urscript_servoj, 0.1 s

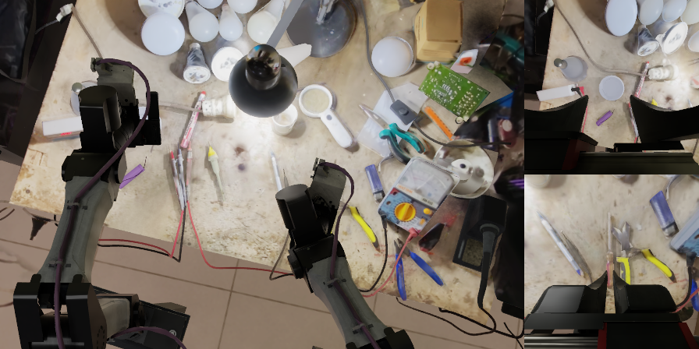R joints 37 96 48 -13 23 31, 302 -60 26, 59 -4 -80, 0 -100 4, 10. L joints 16 84 53 -14 1 1, 366 335 119, 68 19 -71, 26 -96 0, 86. Camera 122 0 1154, 20 6 -98, 29 -96 0
servoj([0.6529, 1.6694, 0.8307, -0.2250, 0.4020, 0.5382]) # right
rq_move(225) # right
servoj([0.2804, 1.4630, 0.9298, -0.2479, 0.0141, 0.0095]) # left
rq_move(2) # left

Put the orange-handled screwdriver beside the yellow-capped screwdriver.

servoj([0.7112, 1.6520, 0.9608, -0.2934, 0.3721, 0.4890]) # right
rq_move(255) # right
rq_move(1) # left
